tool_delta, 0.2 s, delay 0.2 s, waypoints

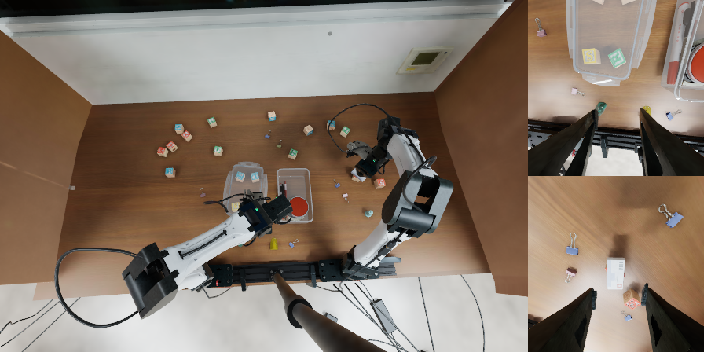R 382 831 349, 0 100 0, 72 0 70, 54. L -31 795 141, -10 98 18, 99 9 7, 50. Camera 918, 0 93 36, 100 0 0

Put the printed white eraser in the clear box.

R500500500500500501499 L463458499492508497499
